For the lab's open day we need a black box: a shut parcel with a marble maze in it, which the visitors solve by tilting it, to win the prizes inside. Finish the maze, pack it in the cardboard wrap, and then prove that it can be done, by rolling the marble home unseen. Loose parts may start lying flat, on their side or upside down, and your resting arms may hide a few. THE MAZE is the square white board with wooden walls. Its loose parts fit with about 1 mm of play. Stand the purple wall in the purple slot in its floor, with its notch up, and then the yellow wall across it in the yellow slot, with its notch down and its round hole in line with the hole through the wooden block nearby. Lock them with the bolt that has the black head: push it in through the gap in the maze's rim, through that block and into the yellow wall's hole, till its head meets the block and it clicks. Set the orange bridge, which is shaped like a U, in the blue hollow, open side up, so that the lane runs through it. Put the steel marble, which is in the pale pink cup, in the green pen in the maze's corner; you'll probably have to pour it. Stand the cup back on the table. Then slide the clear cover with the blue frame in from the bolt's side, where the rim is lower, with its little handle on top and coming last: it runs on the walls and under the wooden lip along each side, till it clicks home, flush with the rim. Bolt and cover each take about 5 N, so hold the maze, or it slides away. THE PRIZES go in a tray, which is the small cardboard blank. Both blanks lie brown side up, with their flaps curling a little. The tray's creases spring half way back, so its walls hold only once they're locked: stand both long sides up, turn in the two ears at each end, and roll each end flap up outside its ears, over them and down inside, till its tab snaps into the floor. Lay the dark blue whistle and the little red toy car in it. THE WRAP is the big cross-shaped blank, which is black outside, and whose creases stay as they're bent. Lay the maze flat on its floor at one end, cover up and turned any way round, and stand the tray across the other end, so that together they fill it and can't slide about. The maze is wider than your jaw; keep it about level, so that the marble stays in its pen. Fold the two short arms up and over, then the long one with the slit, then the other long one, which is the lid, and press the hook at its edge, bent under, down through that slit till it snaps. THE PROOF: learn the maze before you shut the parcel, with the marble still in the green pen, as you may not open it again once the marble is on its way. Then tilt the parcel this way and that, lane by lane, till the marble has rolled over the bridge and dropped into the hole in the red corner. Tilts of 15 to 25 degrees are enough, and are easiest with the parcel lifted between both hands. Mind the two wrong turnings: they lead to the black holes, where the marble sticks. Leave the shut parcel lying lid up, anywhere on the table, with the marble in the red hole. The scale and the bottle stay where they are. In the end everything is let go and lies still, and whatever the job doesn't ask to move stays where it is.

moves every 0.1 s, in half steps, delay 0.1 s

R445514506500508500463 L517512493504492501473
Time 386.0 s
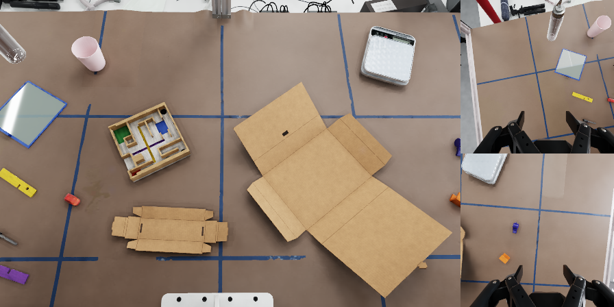C570 R692648313505600497599495509088 L293631322500600509598501481088

R390530511498514501463 L535522483506484500473
R338542517498520501463 L551532476511476501473
R303550519496524501490 L562538470513470502490
R285556523496526501478 L568542469513468502485
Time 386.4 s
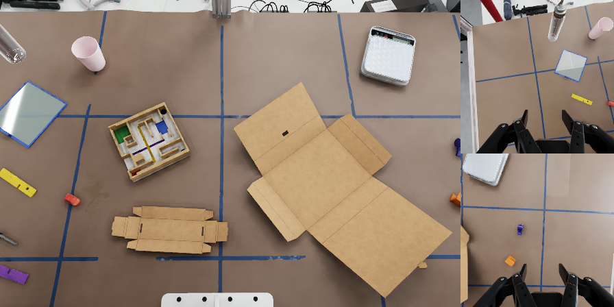C570 R685650313505600496600495505073 L295633321500599511599502485075

R276558521496528501493 L571544465515466502500
R272560522496530501500 L573544465515466502500
R270560521496530501500 L573544465515466502500
R268560522496530501500 L573544465515466502500
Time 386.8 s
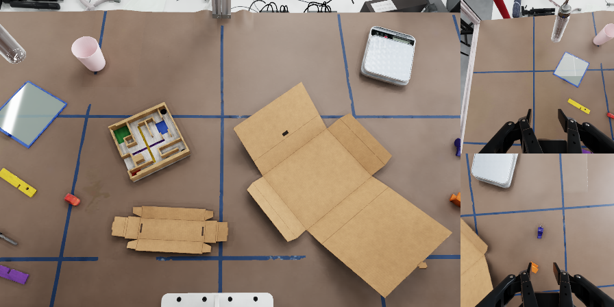C570 R656658317504600493600496492051 L304639316496599517600504500061

R267560520496530501500 L573544467515466502500
R267558520496528501500 L573544467515466502500
R267560520496528501500 L573544467515466502500
R270560521496530501500 L573544465515466502500
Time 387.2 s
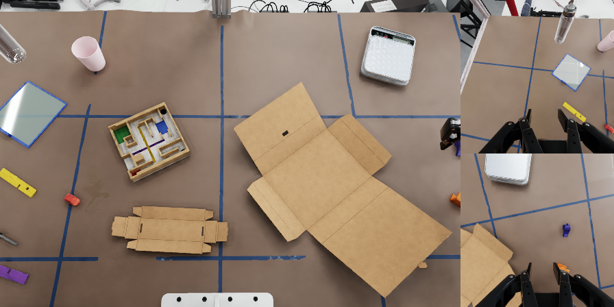C570 R628665320502600491598496480051 L312644312493597522599504515061

R270560521496530501500 L573544465515466502500
R270560521496530501500 L573544465515466502500
R270560521496530501500 L573544465515466502500
R269560519496530501500 L573544465515466502500
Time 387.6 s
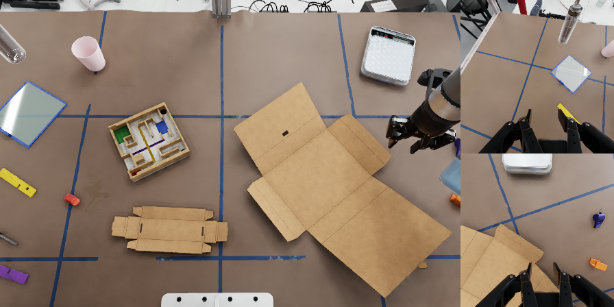C570 R604671322501599490595496470051 L320649309489596526596504527061

R269560519496530501500 L573544465515466502500
R269560519496530501500 L573544465517466501500
R269560519496530501500 L573544465517466501500
R270560521496530501500 L555532475513474500500
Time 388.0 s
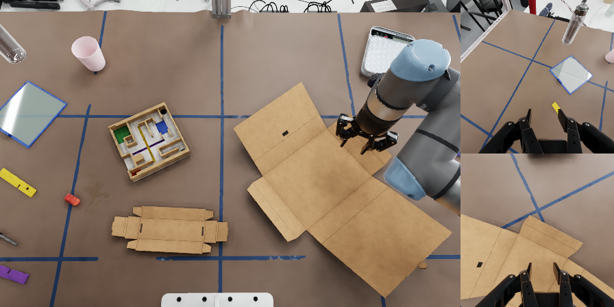C570 R573680325499599488590496457051 L330656304483594530590502543061

R270560521496528501500 L538522482508482500500
R323544515498522501500 L522512489504490499500
R378530511498514501500 L511506495
R430516505500508500500 L505502496
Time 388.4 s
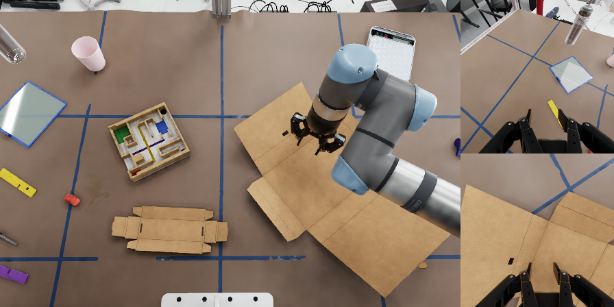C570 R550686327497599487585495447051 L335659301481593533587500550061

R465508501
R481504500
R491502499
R496500499
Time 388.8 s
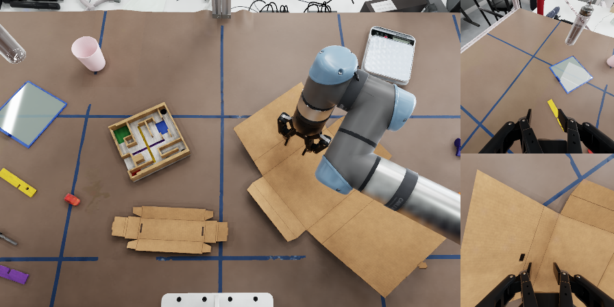C570 R541688328497599487583495444051 L336659301481593533586500551061

hold
hold
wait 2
R503452501 L538504515497502499490
R503404501 L578510528492502496490
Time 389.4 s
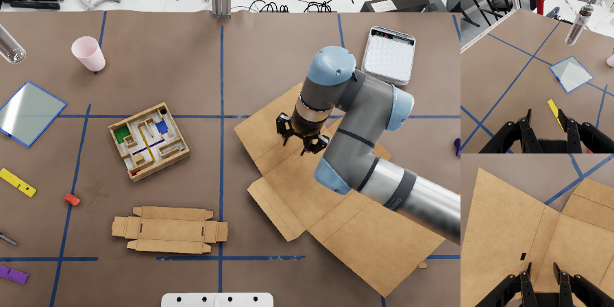C570 R541688328497599487583495444051 L336659301481593533586500551061

R514358498502500499510 L616514542490502495490
R525326494504502499510 L641516549487502493490
R565336480507502496510 L654518553487502491500
R603356468511502495510 L661518555485502492500
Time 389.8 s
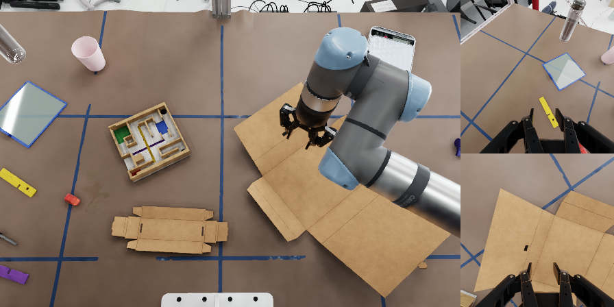C570 R541676328497599487583496445051 L345660304482594530586500550051

R647400453514502491500 L663518554485502492500
R681438442516502491500 L664520556485502492500
R702466435518502490500 L666518555485502492500
R715482431518502490500 L666520555485502492500
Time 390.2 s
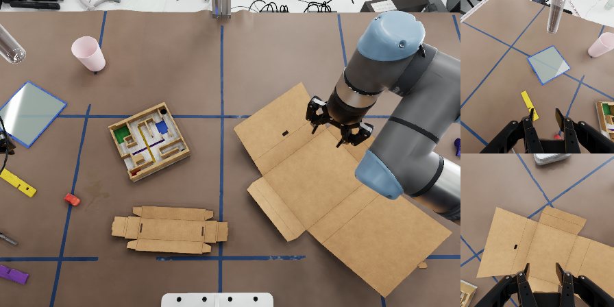C570 R554661324499600492583496444061 L364662311486596525587500550051

R720490428518502490500 L665520554485502492500
R722494427518502490500 L665520554485502492500
R724494426516502491500 L665518554485502492500
R724496426516502491500 L665518554485502492500
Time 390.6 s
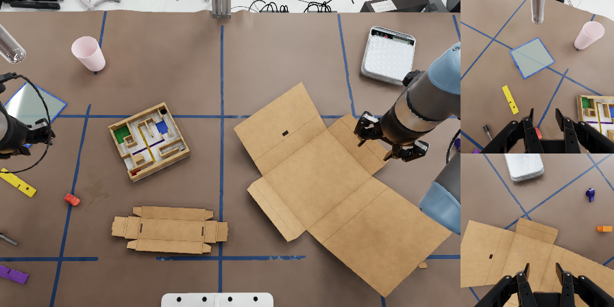C570 R583659314504600500582497443061 L386665319489598518587500549051

R724496426516504491500 L666518555485502492500
R724496426518504490500 L666518555485502492500
R724496426518504490500 L666518555485502492500
R722496425518502490500 L665518554485502492500
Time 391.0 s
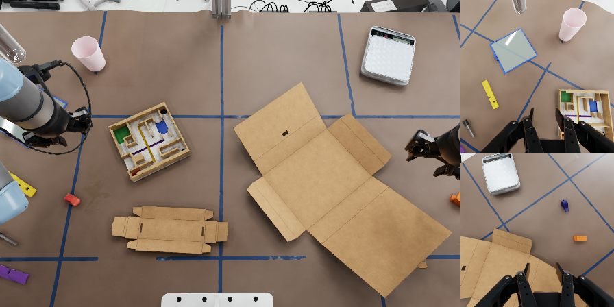C570 R610659305508599507582498442061 L405667326493599512588500548051

R708516429518502490500 L665520554485502492500
R695536433518502490500 L665520554485502492500
R665580445516502491500 L665520554484502490500
R640620452516502491500 L667518553484502490500
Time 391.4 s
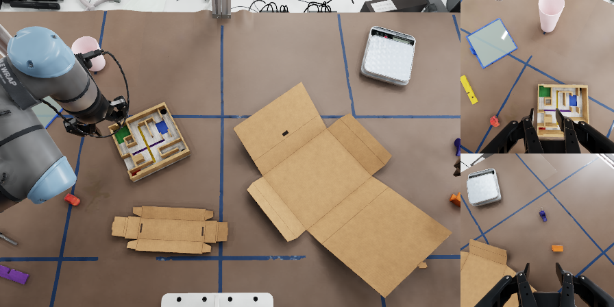C570 R632660298511598514581499442061 L422669332496600507588500547051

R599606467513502494500 L628514540487502493500
R564578478509502495500 L590508527492502496500
R538546486 L552504513
R520524492 L527502506
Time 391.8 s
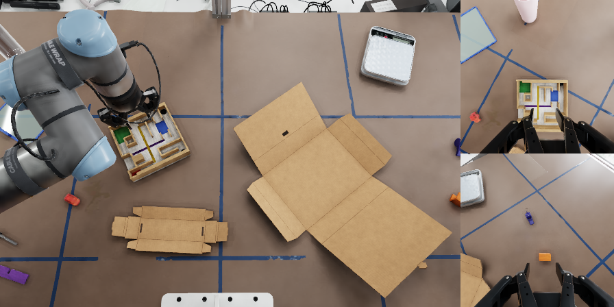C570 R647672293514597520581500441061 L439671338499600501588500547051

R513512496 L515502502
R508506498 L508502500
R506502498 L506502498
hold
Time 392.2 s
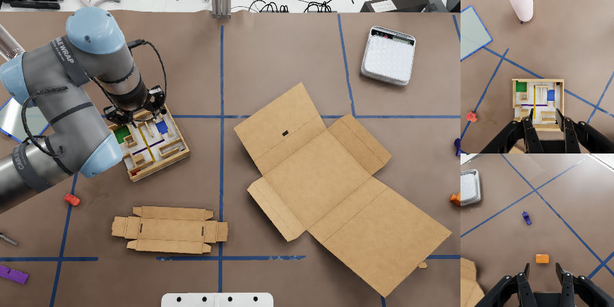C570 R649675292515597521581500441061 L443671339499600501589500546051

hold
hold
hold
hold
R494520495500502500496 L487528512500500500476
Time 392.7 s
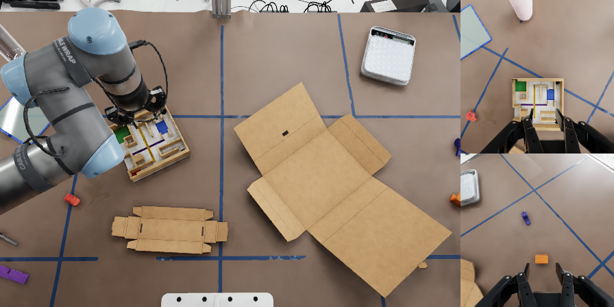C570 R650675292515597521580500441061 L443671338499600500589500546051

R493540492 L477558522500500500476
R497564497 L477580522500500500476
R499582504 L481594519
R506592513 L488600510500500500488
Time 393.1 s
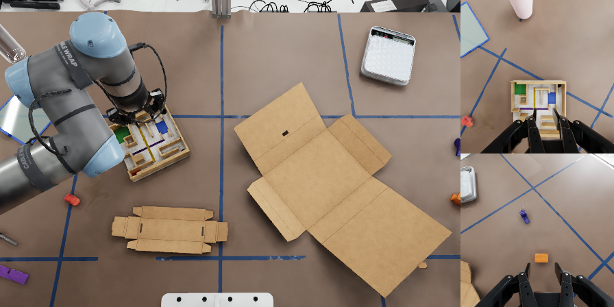C570 R650679291516597520580500440057 L442677340499600500589500546033

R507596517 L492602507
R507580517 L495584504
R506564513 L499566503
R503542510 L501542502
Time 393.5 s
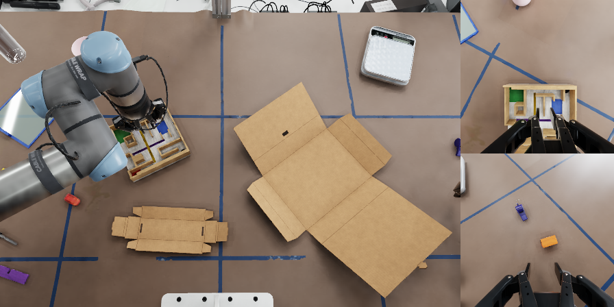C570 R651689293516597520580500440057 L440688341499600500589501546027

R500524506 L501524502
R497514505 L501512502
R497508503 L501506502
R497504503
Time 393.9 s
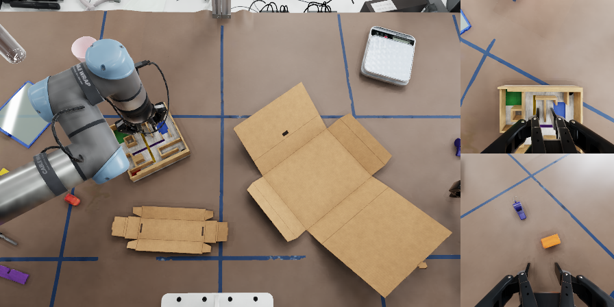C570 R652693294516597520580500440057 L440692341499600500589500546027

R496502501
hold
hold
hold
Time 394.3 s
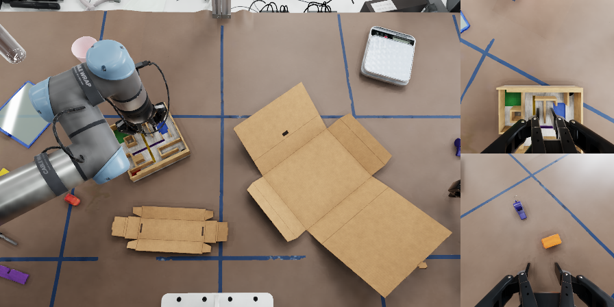C570 R651693294516597521580500440057 L440693341499600500589500546027

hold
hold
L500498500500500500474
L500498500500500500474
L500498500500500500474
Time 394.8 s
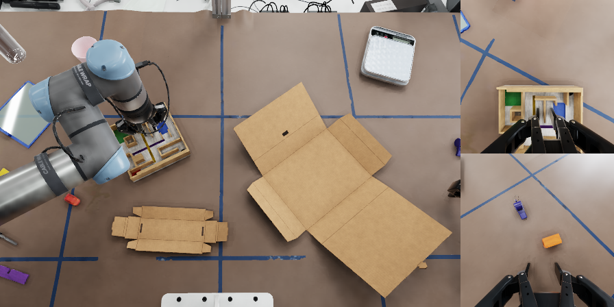C570 R651693294515597521580500440057 L440693341499600500589500546027

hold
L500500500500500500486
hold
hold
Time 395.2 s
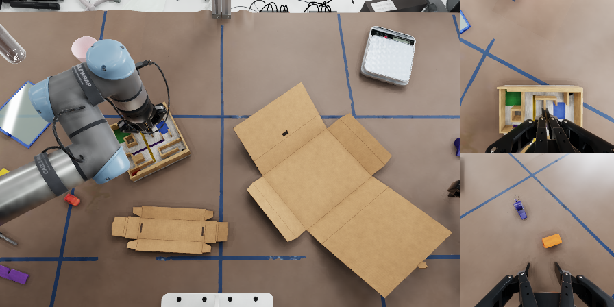C570 R651693294515597521580500440057 L440692341499600500589500546005

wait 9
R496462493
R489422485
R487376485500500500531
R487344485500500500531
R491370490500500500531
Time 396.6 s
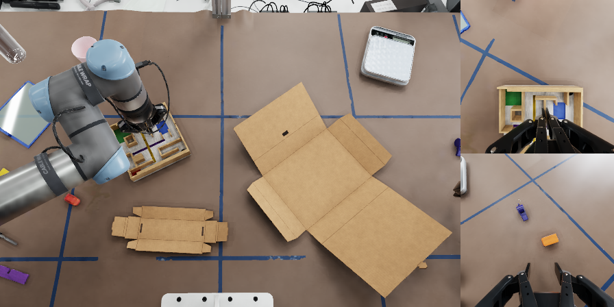C570 R651688293516597521580500440057 L440692341499600501589500546005

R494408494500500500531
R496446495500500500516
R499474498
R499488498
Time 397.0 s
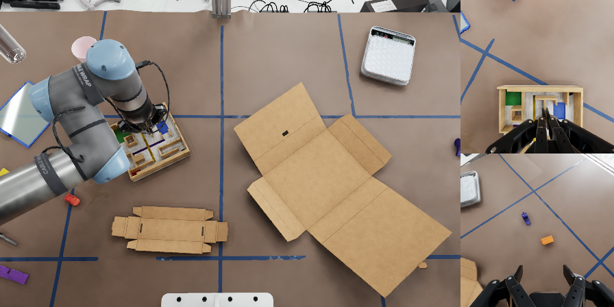C570 R650673292516597521580500440088 L440692341499600501589500546005

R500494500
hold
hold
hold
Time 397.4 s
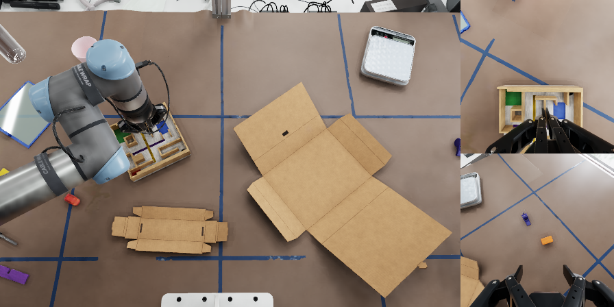C570 R650671292516597521580500440088 L440692341499600501589500546005

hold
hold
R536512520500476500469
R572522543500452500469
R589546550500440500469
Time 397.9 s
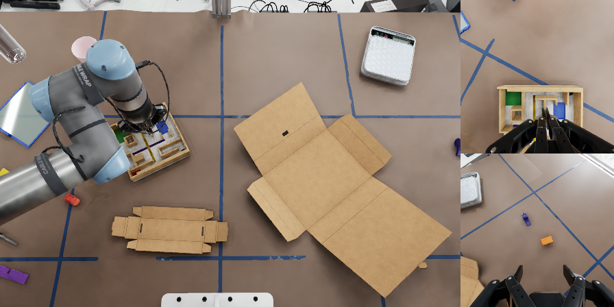C570 R651672292515597521581500442087 L440692341499600500589500546005

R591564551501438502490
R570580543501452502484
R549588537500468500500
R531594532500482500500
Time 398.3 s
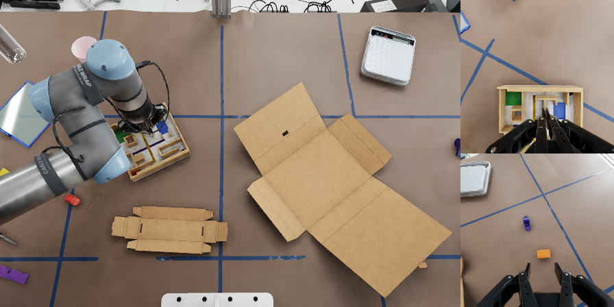C570 R661679298510597524593500463057 L440692341499600500589500546005

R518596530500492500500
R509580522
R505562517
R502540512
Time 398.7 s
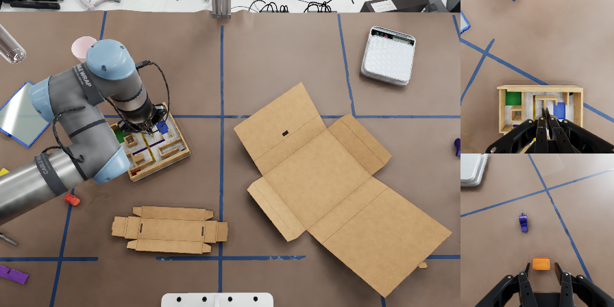C570 R664689301508597524595500468057 L440692341499600500589500546005

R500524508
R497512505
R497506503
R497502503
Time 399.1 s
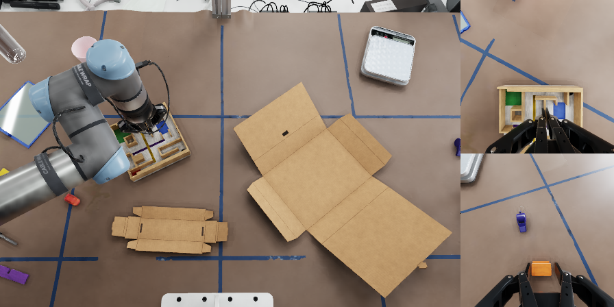C570 R665693302508597524595500468057 L440692341499600500589500546005

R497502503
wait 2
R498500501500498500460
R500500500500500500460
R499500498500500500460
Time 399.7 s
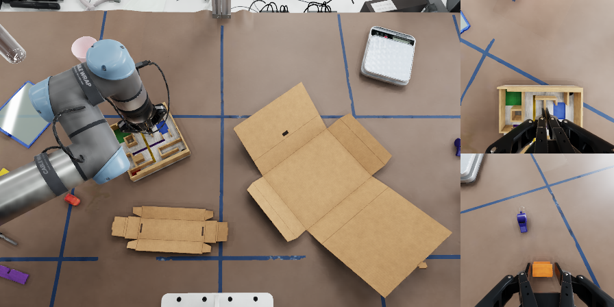C570 R664694303508597524595500468056 L440692341499600500589500546005

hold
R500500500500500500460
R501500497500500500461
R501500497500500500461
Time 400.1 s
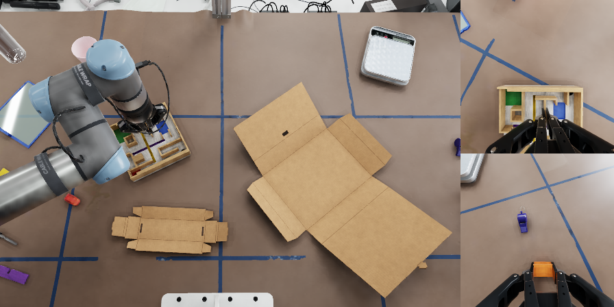C570 R664693303508597524595500468040 L440692341499600500589500546005

R501500497500500500461
hold
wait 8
R498450501 L509500489500516500496
R498400501500498500490 L520500477500530500496
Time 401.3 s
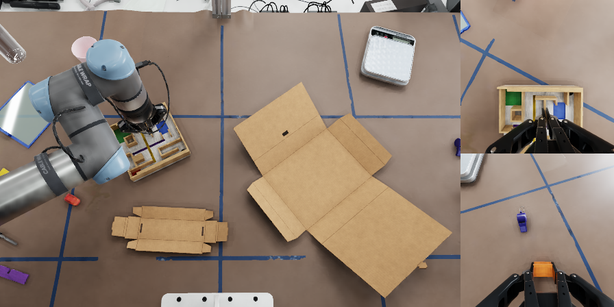C570 R665693302508597524595500468040 L440692341499600500589500546005

R490348503502488506490 L529500466500544500496
R482312503503480510490 L537500457500552500496
R464298505507468515490 L540500454500558500496
R447294506508460519490 L543500451500560500496
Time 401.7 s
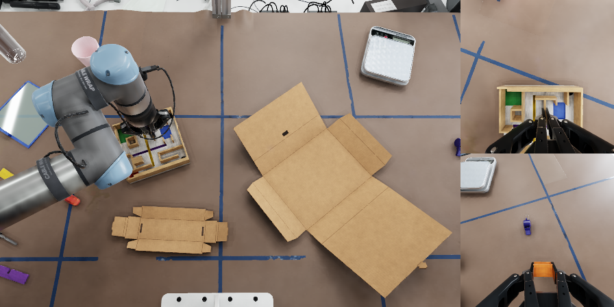C570 R664678302506597525596502471040 L443692338499600501595500532005

R411324509513454521490 L543500451500560500496
R378356511515452522490 L543500451500560500496
R337402513519450521490 L542500452500558500496
R304438517521450521490 L540500454500556500496
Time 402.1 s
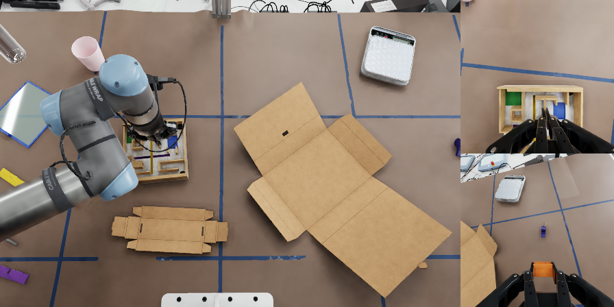C570 R657658303495596528599509486040 L448692333500600501599500510005

R281466517521450521490 L535500458500550500496
R266482520524450522490 L532500463500544500496
R257490519524450522490 L525500471498532501496
R254492518524450522490 L517500482498522501496
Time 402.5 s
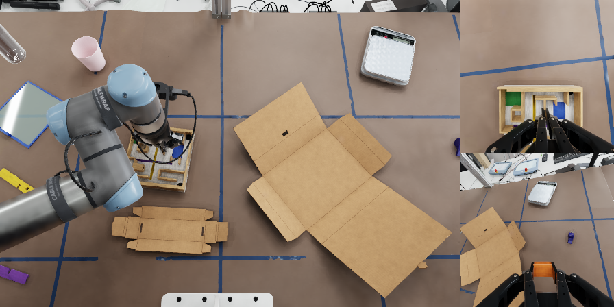C570 R630651305479592533598519511040 L452692327500600501599500486005

R252494518524450522490 L511500488500512500496
R252494516524450522490 L508500491500506500496
R252494516524450524490 L506500494499504498518
R252494516524450524490 L505500496500502500518
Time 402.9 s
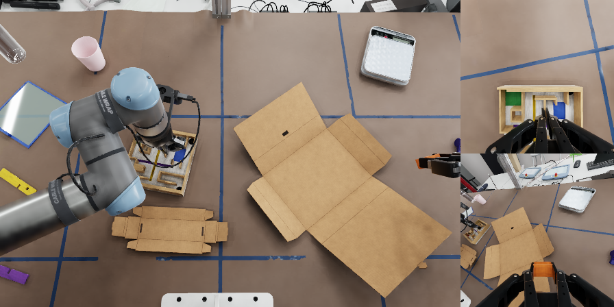C570 R605651307465587536592525530040 L454692326499600501598501480005

R252496518528452523490 L502500499500502500518
R252496518530454522490 L502500499500500500518
R252494518534456521490 L500470500500500500508
R252494518536460520490 L500440500
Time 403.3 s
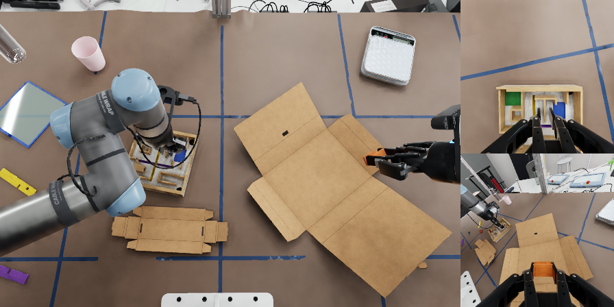C570 R571651309448578536580529553040 L454692325500600500598500479023

R252494518538462522490 L504408499498500494538
R252494518540462521490 L506384498496502487538
R252494518542464521490 L518358490490506468538
R254494518542464521490 L530336482484510448538
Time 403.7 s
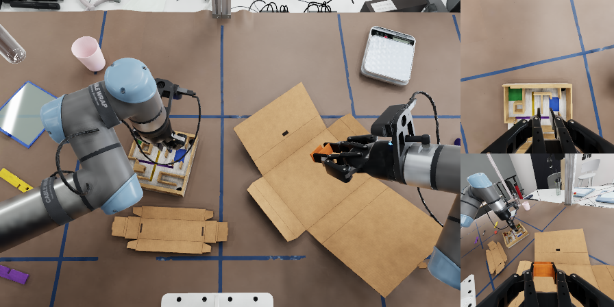C570 R542651312436567537567525570040 L455683325502600500598498478029

R254494516542464521490 L539320477481514433525
R254492516542464521490 L546308473478516423511
R254492516542464521490 L549302470476518417500
R254492516542464521490 L551298468476520415500
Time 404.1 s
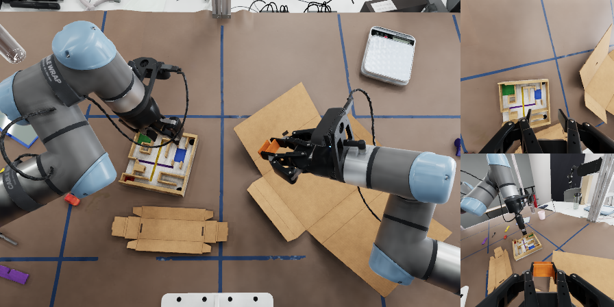C570 R513651314425555537554517583040 L460663322527596492592472474061

R254498518543464522490 L536344474482516434500
R256504517543466522490 L519392481488512455500
R313504512533474517490 L505440488493506477500
R373502508523482512490 L498470494496502489500
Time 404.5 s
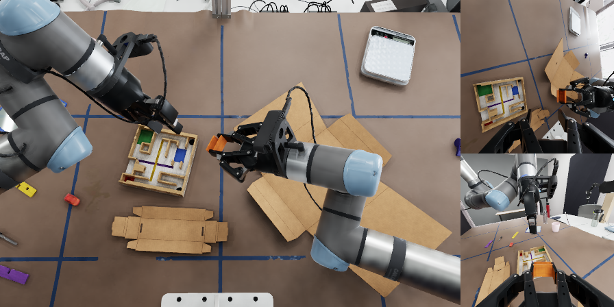C570 R484651316416542533539506592040 L466643319553583482578444472061

R426498504513490507490 L496488499
R461498502508496504490 L494494502
R479496500 L495498504
R489496499 L497502503
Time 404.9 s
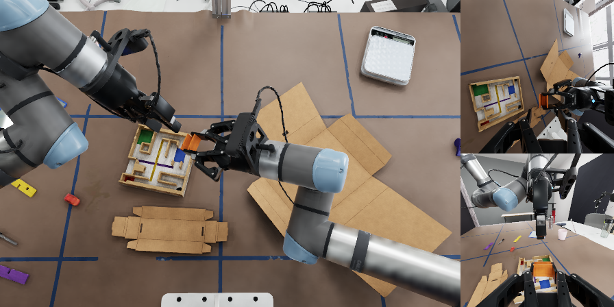C570 R473652316413537531534501594040 L466640318556581480576441472061

R494496502 L499502503
hold
hold
hold
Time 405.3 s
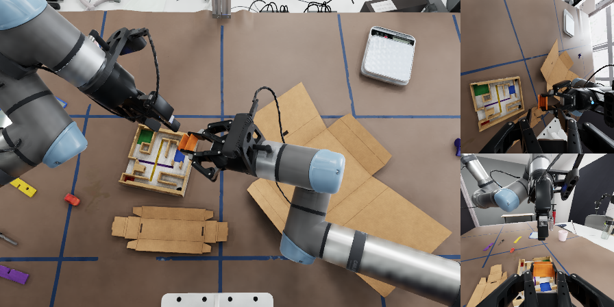C570 R471651316412536532534500594040 L465640319556581480576441472061

hold
hold
hold
hold
